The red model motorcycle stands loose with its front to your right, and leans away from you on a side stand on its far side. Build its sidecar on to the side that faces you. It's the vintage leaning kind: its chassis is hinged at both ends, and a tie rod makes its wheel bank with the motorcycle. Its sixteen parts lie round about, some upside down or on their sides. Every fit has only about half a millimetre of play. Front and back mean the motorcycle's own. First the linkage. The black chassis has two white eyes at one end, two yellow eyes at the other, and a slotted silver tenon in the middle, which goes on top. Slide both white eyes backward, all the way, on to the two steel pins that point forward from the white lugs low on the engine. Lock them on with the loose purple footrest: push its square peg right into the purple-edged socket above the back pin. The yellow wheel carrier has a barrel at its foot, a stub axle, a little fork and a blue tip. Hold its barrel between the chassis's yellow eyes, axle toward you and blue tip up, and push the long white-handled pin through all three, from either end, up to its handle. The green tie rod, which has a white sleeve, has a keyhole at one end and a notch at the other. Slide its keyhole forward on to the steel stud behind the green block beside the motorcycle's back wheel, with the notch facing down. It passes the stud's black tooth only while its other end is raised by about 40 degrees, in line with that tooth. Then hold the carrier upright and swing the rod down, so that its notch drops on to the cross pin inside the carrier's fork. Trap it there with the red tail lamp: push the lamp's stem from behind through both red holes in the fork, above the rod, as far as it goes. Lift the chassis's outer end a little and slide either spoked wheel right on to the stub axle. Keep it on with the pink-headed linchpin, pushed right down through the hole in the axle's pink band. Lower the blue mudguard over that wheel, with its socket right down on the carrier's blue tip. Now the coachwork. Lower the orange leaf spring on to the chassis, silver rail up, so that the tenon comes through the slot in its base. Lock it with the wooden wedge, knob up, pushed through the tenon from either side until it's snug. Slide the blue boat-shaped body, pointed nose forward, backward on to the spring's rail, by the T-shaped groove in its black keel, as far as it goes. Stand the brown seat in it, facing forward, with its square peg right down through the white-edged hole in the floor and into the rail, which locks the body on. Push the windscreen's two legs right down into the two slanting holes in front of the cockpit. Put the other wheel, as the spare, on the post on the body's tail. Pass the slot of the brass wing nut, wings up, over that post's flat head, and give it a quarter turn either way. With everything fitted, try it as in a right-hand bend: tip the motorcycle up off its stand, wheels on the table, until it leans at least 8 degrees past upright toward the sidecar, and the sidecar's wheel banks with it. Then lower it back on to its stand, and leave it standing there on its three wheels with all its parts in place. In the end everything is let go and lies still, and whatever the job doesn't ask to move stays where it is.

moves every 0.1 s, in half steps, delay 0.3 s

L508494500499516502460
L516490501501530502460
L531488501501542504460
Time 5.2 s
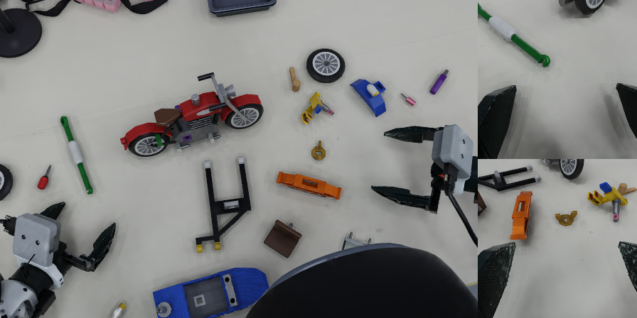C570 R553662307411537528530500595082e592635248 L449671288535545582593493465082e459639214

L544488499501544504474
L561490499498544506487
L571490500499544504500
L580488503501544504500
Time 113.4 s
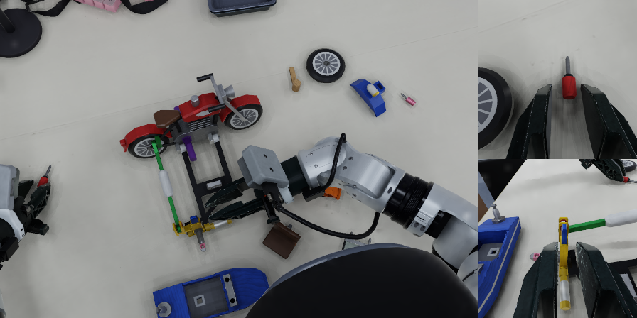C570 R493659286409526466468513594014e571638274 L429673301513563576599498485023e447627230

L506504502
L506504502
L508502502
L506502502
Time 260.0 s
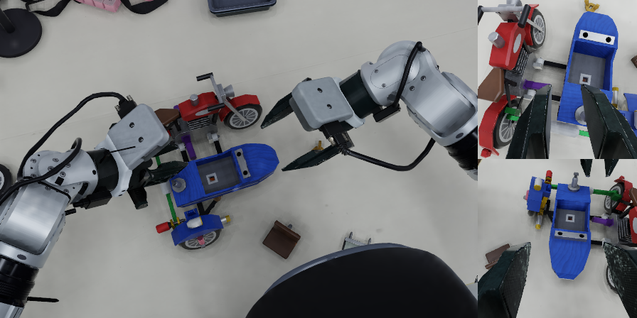C570 R516641301427562470455490589057e581620282 L485647302565565540553499415023e444612240

R534500456513482485500e531456480
R541510448514480481500
R533512453509484484500
R518528455511482484500
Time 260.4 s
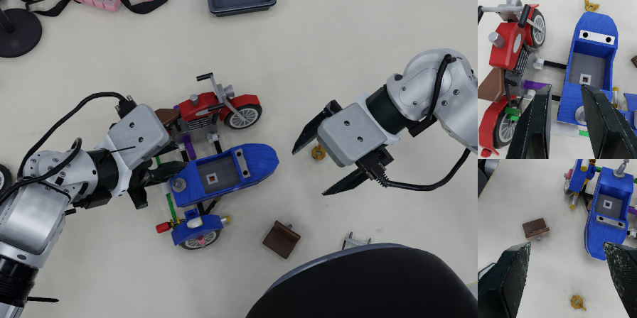C570 R525639293442574467441489580057e588613279 L485647302565565540553499415023e444612240

R509544457516482482500
R509540469514486481500
R489548486515488479500e478506525
R468558501515488477500e452520548
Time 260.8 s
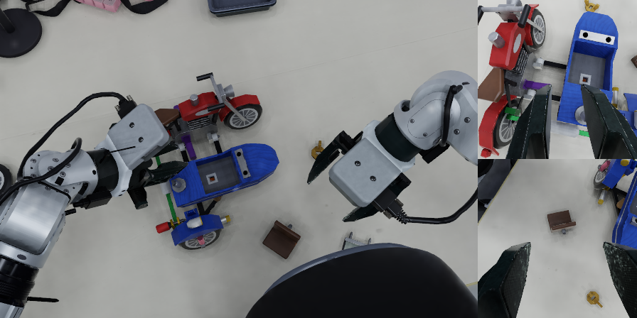C570 R530642284454582467431490571057e591609276 L485647302565565540553499415023e444612240

R470560502513490477500
R482564503511496476500
R487556509511498478500
R484548510511496483500
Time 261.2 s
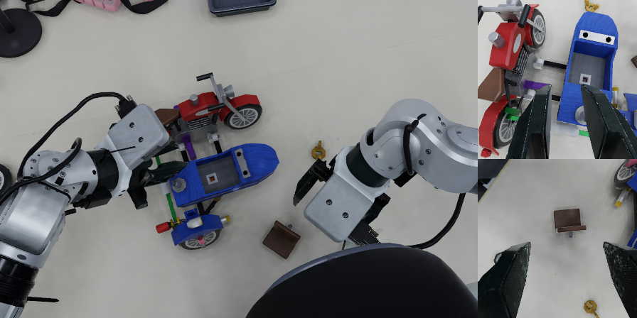C570 R527649281466589471422491562057e587610280 L485647302565565540553499415023e444612240

R490542512509498484500
R495532509508500488500
R499526510507500490500
R499522510507500492500e487492509
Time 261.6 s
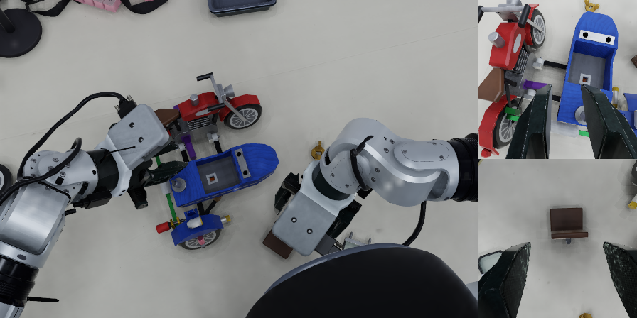C570 R523658281477594475419495558057e579614286 L485647302565565540553499415023e444612240

R499520510506500493500e489492509
R500520506504500495500
R501522502502500494500
R498520506504498495500
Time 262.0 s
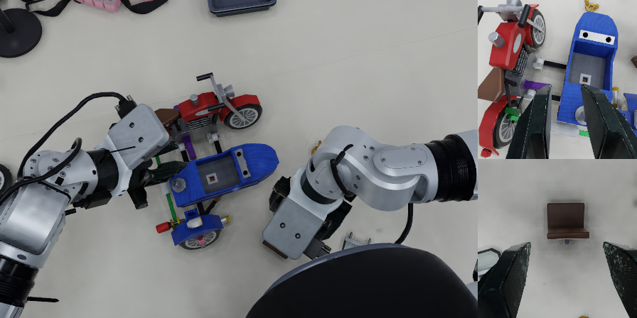C570 R522662282482596479417497556057e575615287 L485647302565565540553499415023e444612240

R498514508
R498508508
R498502506
R498502506
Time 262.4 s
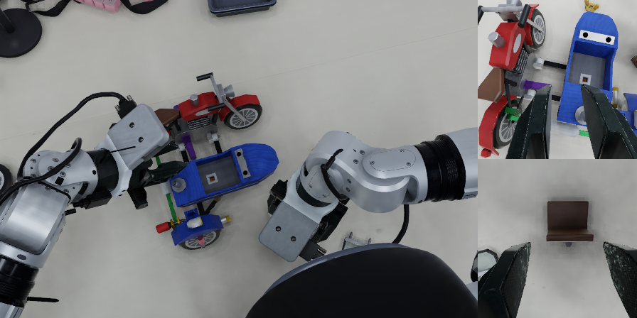C570 R522665282485597479417500556057e574615288 L485647302565565540553499415023e444612240

R498500506
R498500506
R499500504
hold
hold
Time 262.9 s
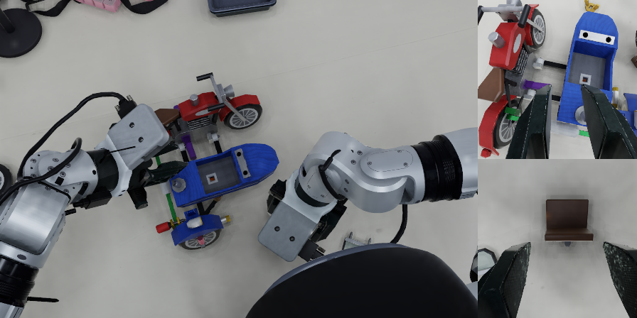C570 R522666282486597479417500555057e574615288 L485647302565565540553499415023e444612240

hold
R498512499
R497522497
R495526494
R499518496
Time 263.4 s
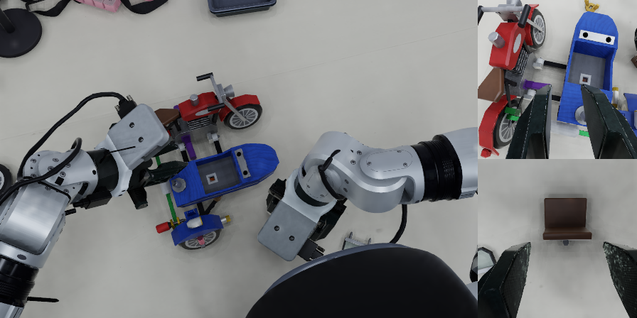C570 R522666283486597480417499555057e573615288 L485647302565565540553499415023e444612240

R499514496
R499514496
R498518493
R500518494
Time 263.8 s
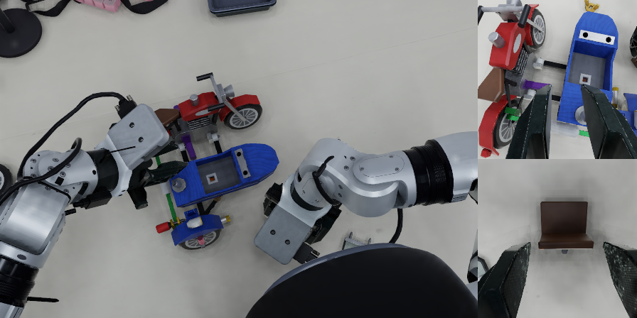C570 R521669282486597480417499556057e572617288 L485647302565565540553499415023e444612240

R500518494
R499512496
R499506496
hold
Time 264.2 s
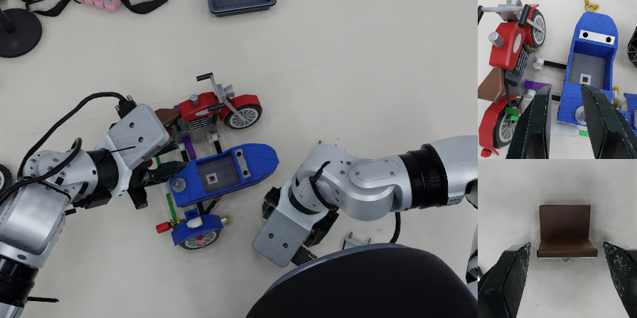C570 R521672282486597481417499556057e572619288 L485647302565565540553499415023e444612240

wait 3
R501502496
R501502496
hold
hold
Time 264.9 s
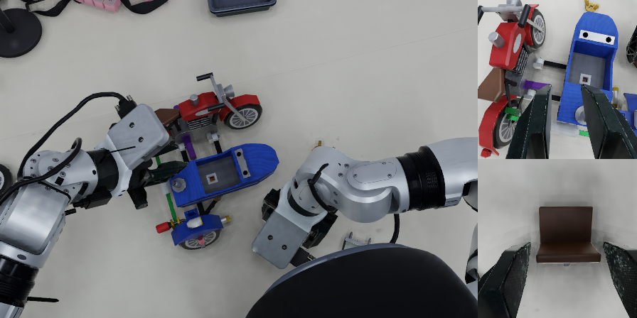C570 R521673281486597480417499556057e572619288 L485647302565565540553499415023e444612240

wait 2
R501500498500500500472
R500500500500500500472
R500500500500502500485
R502500501500502500489
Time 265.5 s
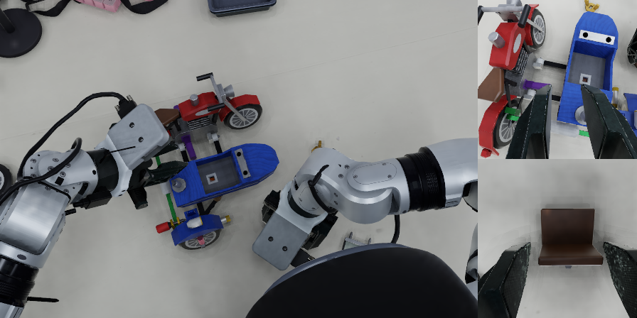C570 R521673281486597480417499555051e572619288 L485647302565565540553499415023e444612240

R502500501500502500489
R500500500500500500489
hold
hold
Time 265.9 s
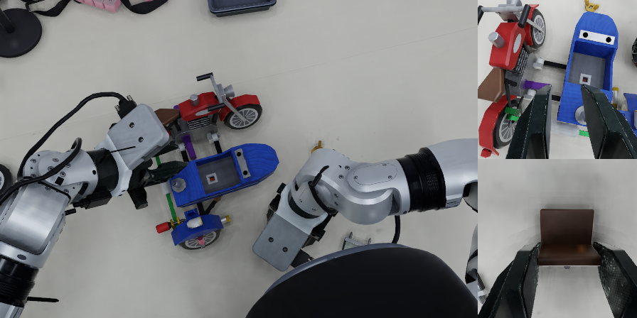C570 R521673281485597480417499555041e572619288 L485647302565565540553499415023e444612240

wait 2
R499480502 L501490496511506497530
R499460502 L502482494525514495530
R496454501497504516490 L506468487536520492518
R494462500495506530490 L509460484540520493500
R490462505494508542490 L511452476542520494500
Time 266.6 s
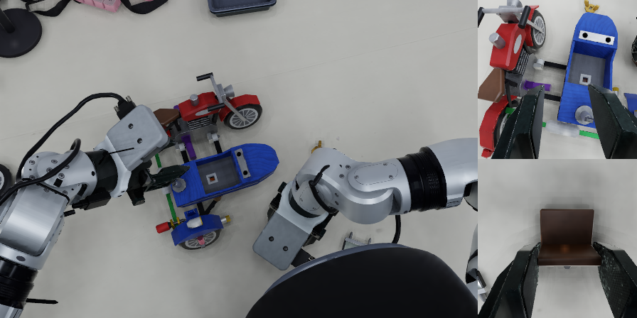C570 R521672281486597481417499556041e573619287 L485647301566563541552501415043e444612239

R480452511496504547490 L517450472542522494500
R476442516498504548490 L517448470542522494500
R472436517498504549490 L522446469542522494500
R473432521496506549490 L521450471542520494500
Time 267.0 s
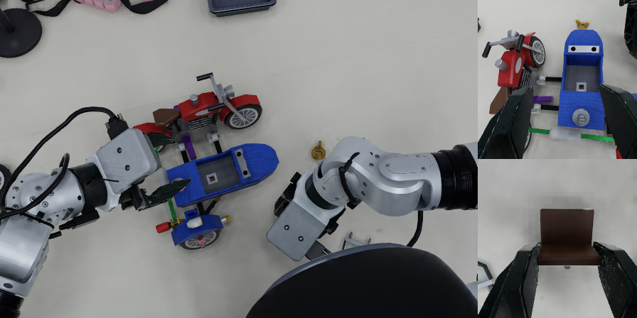C570 R522666283470593480421488561041e580617284 L486641298573551546543518412053e443612232

R472428525496508549490 L525454472540520493500
R471426527496508549490 L526462476540520493500
R470424529498508549490 L527466479540522493500
R472424529498508549490 L529478488535520494500
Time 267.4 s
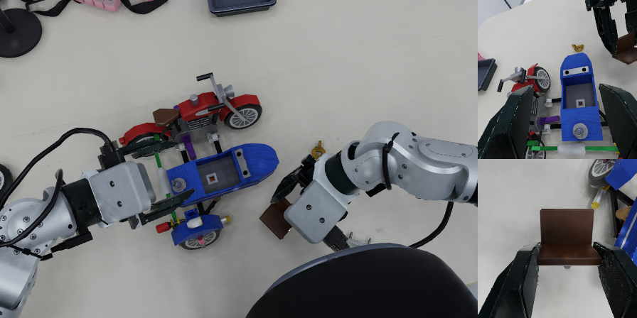C570 R518657286446582480430470565041e587615279 L489633293580537547534537414053e442611227

R472424529498508548490 L528486496531516495500
R482448520497504532490 L517496499520508498500
R480452517497506530490 L507500498509504498500
R478456516497506532490
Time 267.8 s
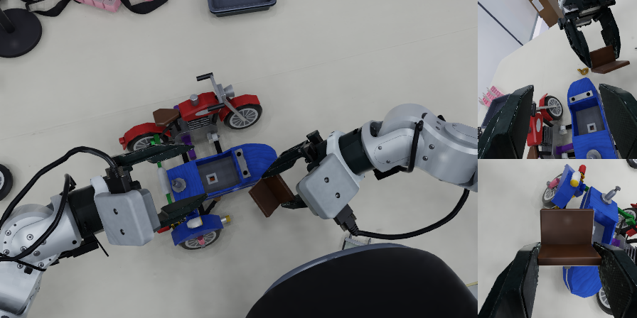C570 R514646291425564482444454569041e589614277 L494628290587523544525555420053e443614226

R481458515497506530490e497522495
R483462514497506530490
R484466512500506529490
R486468512500506527490
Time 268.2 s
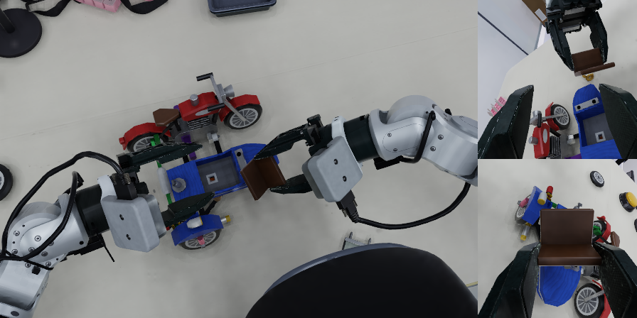C570 R510639294415550484455446572041e589616276 L495628290588520543524560424053e443616227

R489472509499504523490
R488478507500504521490
R484480504500504521490
R484482504500504521490
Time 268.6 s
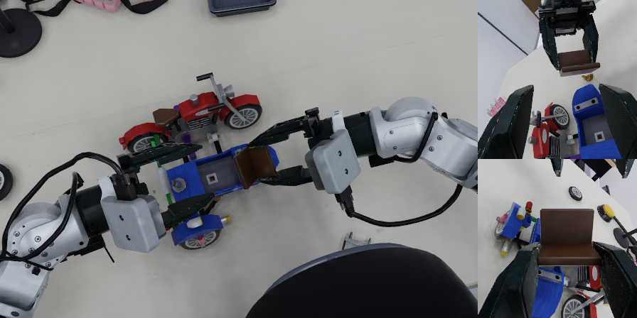C570 R508635296408536487466442574041e589620275 L495628290588520543524560423053e443616227

R486486504501504519490
R491488503500502513490
R495490503502500509490
R499492502
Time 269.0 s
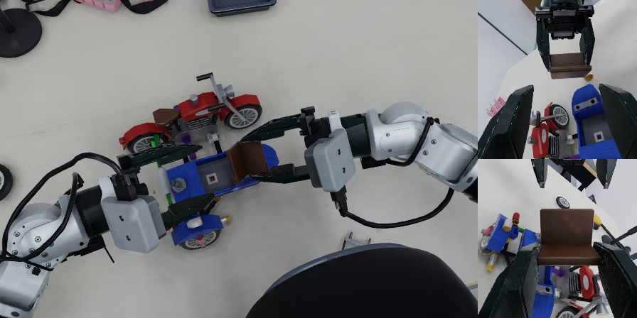C570 R505633296404526489475439575041e587623275 L495628290588520543524560423053e443616227

R498492499
R499492498
R499492498
R499494498
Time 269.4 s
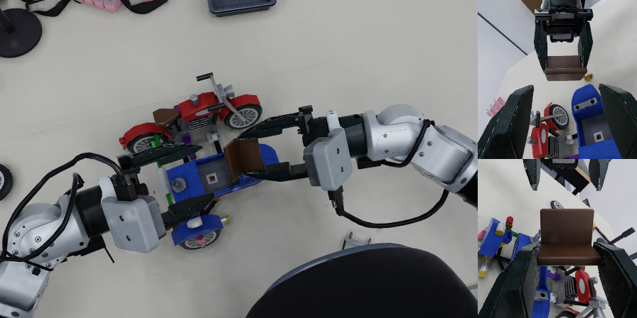C570 R504633297403522489478438575041e587625275 L495628290588520543524559423053e443616227

R501494498
R500496500
hold
hold
hold
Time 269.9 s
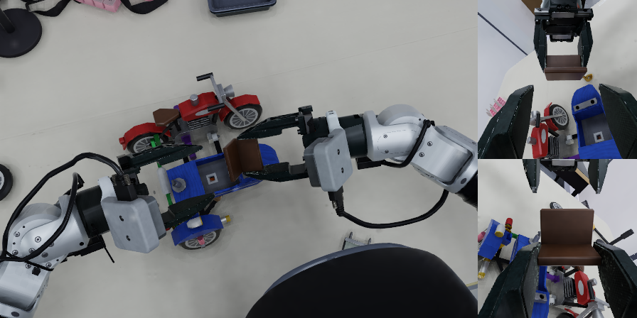C570 R504632297403522489478438575041e587625275 L495628290588520543524559423053e443616227

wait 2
L511504505
L520506510502500501500
L520508510
L517506507
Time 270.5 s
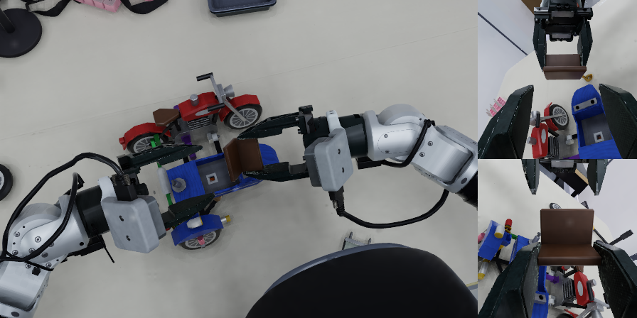C570 R504632297403521489478438575041e587625275 L496628290588520542524559423053e443616227

L514504508
L516504509
L517504507
L517504507
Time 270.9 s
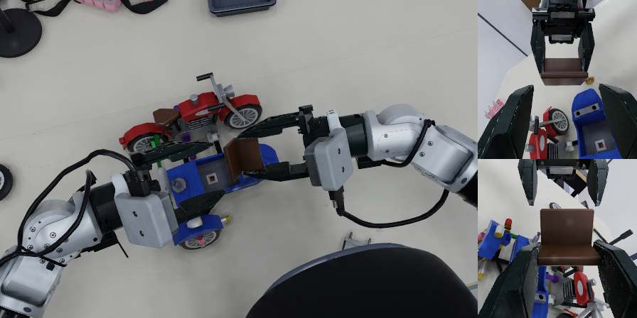C570 R504632297403521489478438575041e587625275 L498629292588519543524559423053e444618229

L517502507
L511502505
L506502502
hold
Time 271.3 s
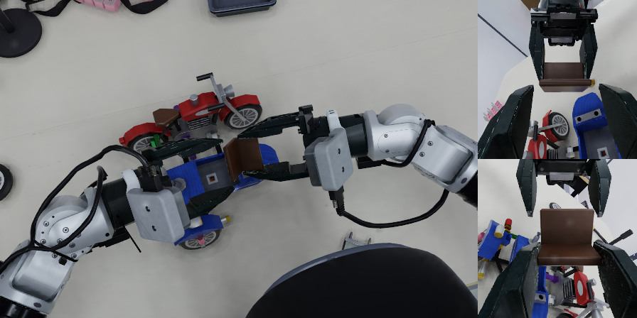C570 R504632297403521489478438575041e587625275 L501629293588519543524559423053e444619230

hold
L502498501
L503496503
L503496503
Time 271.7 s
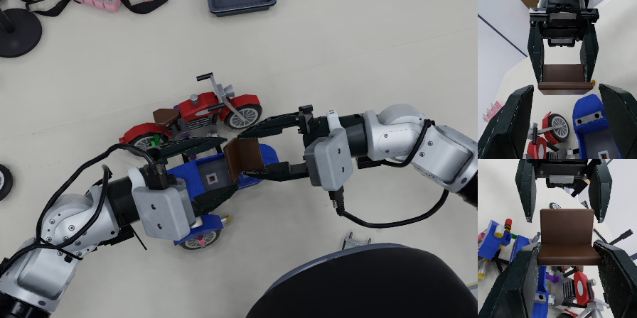C570 R504632297403521489478438575041e587625275 L502630293588519543524559423053e445620231

hold
hold
hold
L500500500502500499476
L500500500501500498476
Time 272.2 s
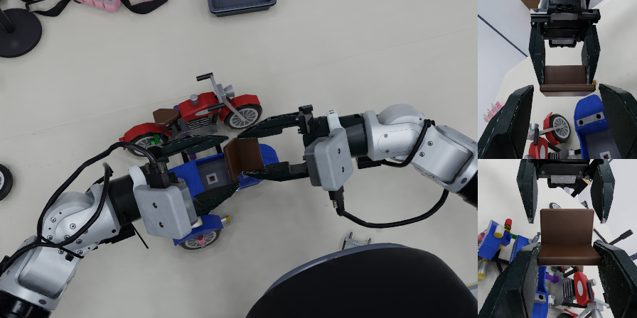C570 R504632297403521489478438575041e587625275 L502630294588520543524560423053e445620232

L500500500501500498487
L498500499500500500489
L498500499500500500489
L498500499500500500489
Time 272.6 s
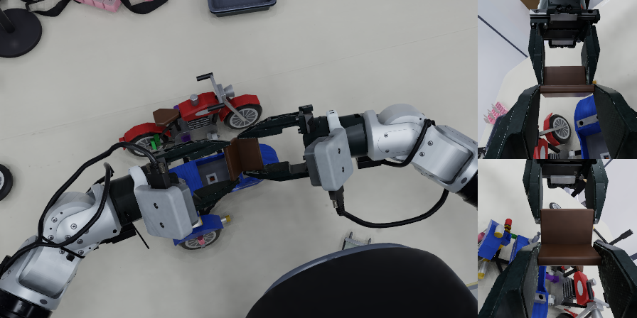C570 R504632297403521489478438575041e587625275 L502630294588520543524560424041e445620232

hold
hold
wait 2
R500500500498500499514
R500500500498500499511
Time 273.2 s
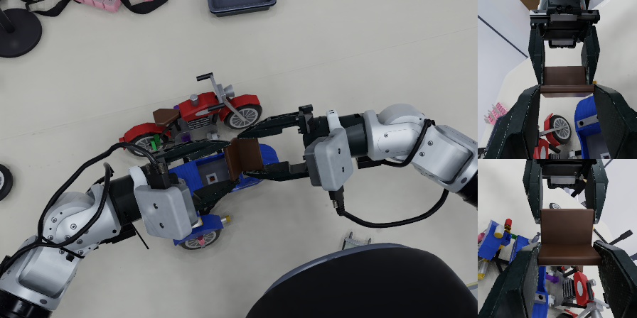C570 R504632297403521489478437575041e587625275 L502629294588519543524560424041e445620232

R500502500501500498507
hold
hold
hold
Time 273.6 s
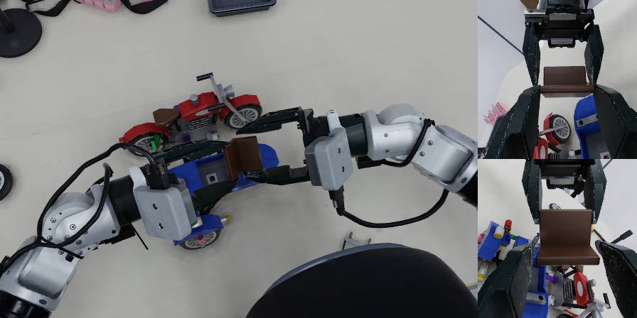C570 R504632297403521489478438575051e587625275 L502630294588519542523560424041e445620232

hold
hold
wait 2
R530494503
R558488507
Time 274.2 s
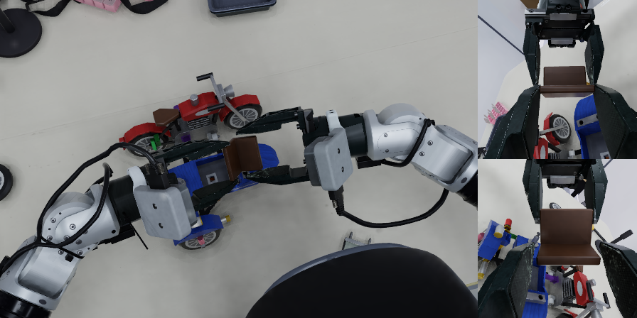C570 R504632297403521489478437575051e587624274 L502630294588519543524560424041e445620232

R558482509
R541502525496504507500 L498494501491498503490
R532528541491510508500 L495490503481494507490
R528540546489514507500 L495488503479494508490
R522552544490514505500 L493500504474492511490
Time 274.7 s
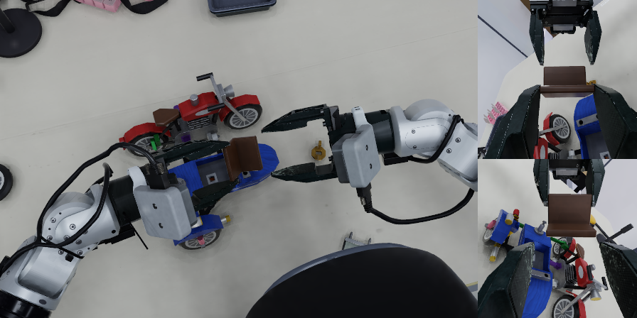C570 R512632298403524489476438575051e591622272 L502630294588520543524560423041e445619232

R516564543491512503500 L488510505469490512490
R512560535494510500500 L491514503474492511490
R497546524496506499500 L489524503469492512490
R485538516 L484532506464490514490
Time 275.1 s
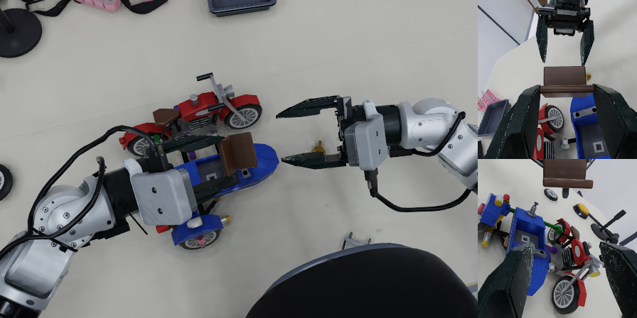C570 R516639305402519495485441580051e588626271 L501628295585530543524551417041e443615232

R485526508 L479542508459486517490
R495516503 L474550509457486518490
R500508500 L474556509457484518490
R499504498 L476558510457486518490
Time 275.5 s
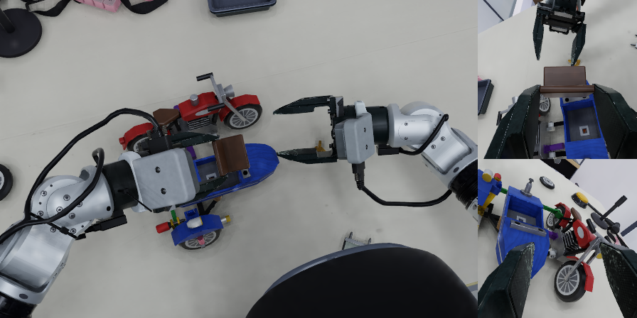C570 R515646310402518498488443581051e584631273 L499631295580545541525537411041e443612235

L477558506461486518490
L482552505469488514490
L482544505476490511490
L488528505485494508490
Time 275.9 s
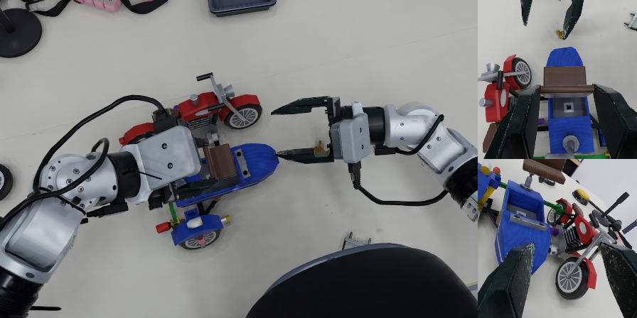C570 R515648310402519498488443581051e583631273 L495640297572561533530517406041e444611239

L490520505494496507490
L493518504
L496518507
L496520507
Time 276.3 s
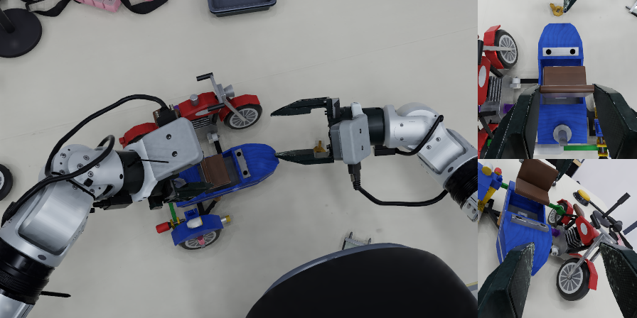C570 R515648310402519498487443581051e583631273 L493646297567569528534505406041e445612243

L496518505
L494518505
L496512505
L498506506
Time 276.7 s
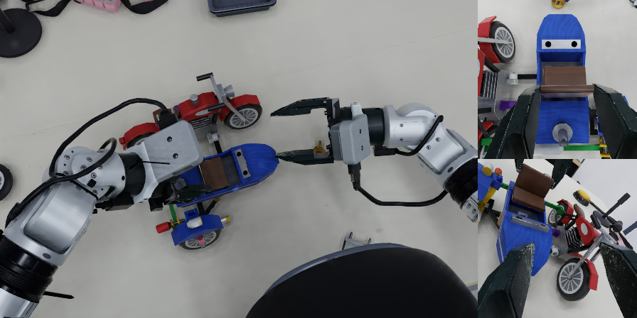C570 R515648310402519498487443581051e583631273 L493650297566570527534504406041e446613243

L499502504
hold
hold
hold
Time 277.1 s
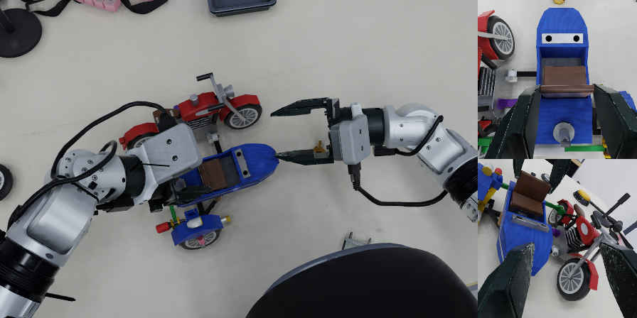C570 R515648310402519498487443581051e583631273 L493651297566570527535504406041e446614243

L499504502
L498508501
L499508502
L499506502
L500504500
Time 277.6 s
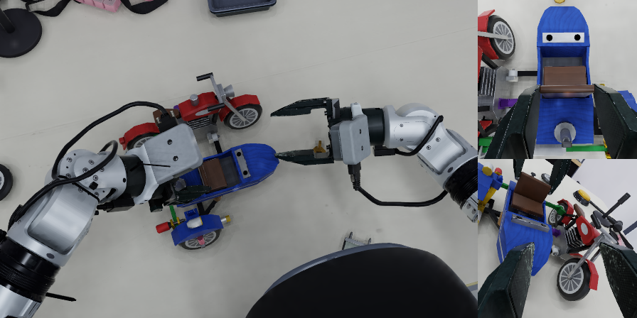C570 R515648310402519498487443581051e583631273 L492652297566570528534505406041e446614243

L500504500
L500504500
hold
L500504500
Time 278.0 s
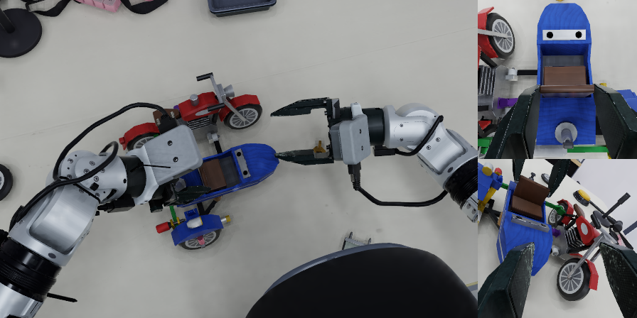C570 R515648310402519498487443581051e583631273 L492653297566570528534505406041e446614243

L500504500
L500504500
L500504500
L500504500
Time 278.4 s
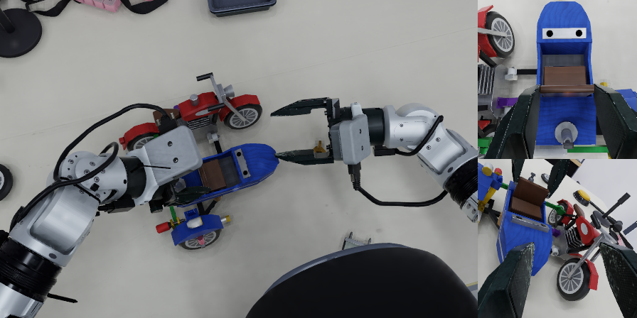C570 R515648310402519498487443581051e583631273 L492653297566570528534505406041e446615243

L500504500
L499506502
L500506500
L500504500
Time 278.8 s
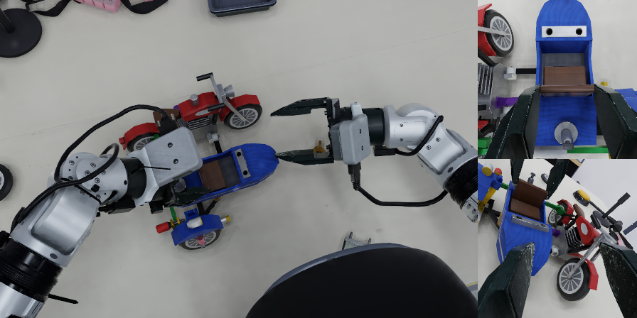C570 R515648310402519498487443581051e583631273 L492654297566570528534505406041e446615243

hold
hold
hold
L500504500
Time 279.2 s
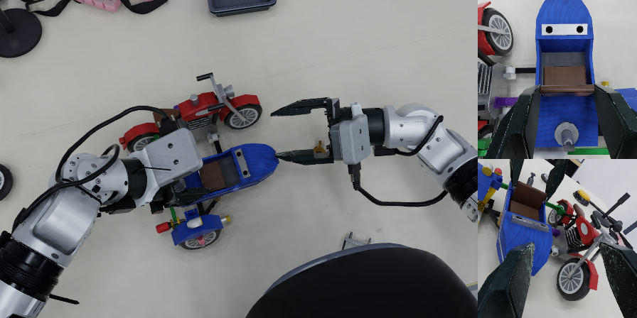C570 R515648310402519498487443581051e583631273 L492655297566570528534505406041e446615243

L500506500502502499490
L500508500
L499508502
L499506502
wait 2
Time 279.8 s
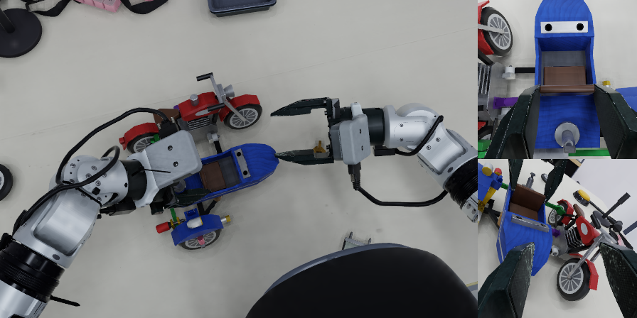C570 R515648310402519498487443581051e583631273 L492656298566569528534506406041e446616242

hold
L500502500498498499514
L500502500498498499511
L501502498498500499507
